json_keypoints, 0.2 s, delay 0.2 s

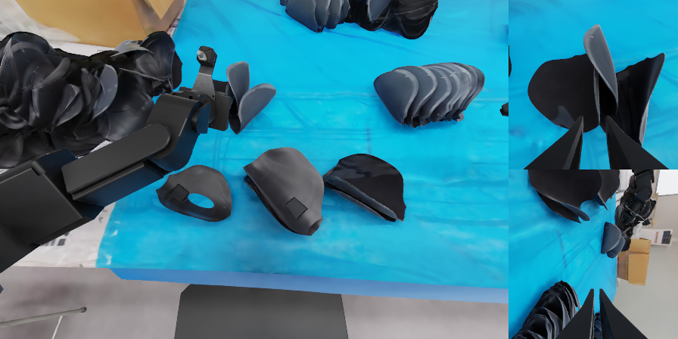R 490 -397 180, 17 88 -45, 13 43 89, 6. L 602 104 83, 78 -23 -59, -29 -96 -1, 23. Base. Camera 217 25 451, 50 0 -86, 0 -100 0
{"right": {"points": [470.2, -502.6, 234.4, 488.5, -402.8, 169.0, 491.9, -391.7, 191.9]}, "left": {"points": [509.2, 131.2, 154.0, 596.1, 83.2, 83.3, 608.6, 124.3, 83.7]}, "base": [0.0, 0.0, 0.000]}

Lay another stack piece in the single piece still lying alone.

{"right": {"points": [470.3, -502.6, 234.5, 488.5, -402.9, 168.8, 491.9, -391.5, 192.4]}, "left": {"points": [518.8, 125.7, 135.8, 606.5, 75.3, 67.5, 619.6, 117.6, 67.5]}, "base": [0.0, 0.0, -0.001]}
